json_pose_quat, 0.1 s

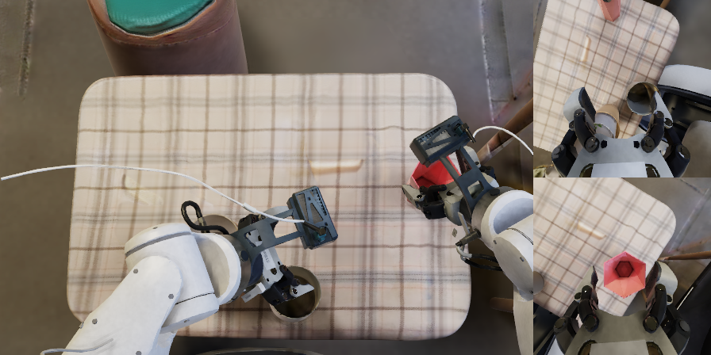R 432 -228 90, 56 33 -76, 51 -86 0, 85. L 312 -26 135, 24 -57 -79, -93 -37 -1, 100. Camera 165 11 1042, 27 0 -96, 0 -100 0
{"right": {"position": [0.432, -0.228, 0.090], "rotation": [0.090, -0.906, -0.246, -0.333], "gripper": 0.085}, "left": {"position": [0.312, -0.026, 0.135], "rotation": [0.179, 0.783, -0.530, 0.272], "gripper": 0.100}}

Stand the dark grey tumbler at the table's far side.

{"right": {"position": [0.420, -0.235, 0.103], "rotation": [0.089, -0.907, -0.246, -0.332], "gripper": 0.086}, "left": {"position": [0.303, -0.018, 0.138], "rotation": [0.186, 0.724, -0.620, 0.238], "gripper": 0.099}}
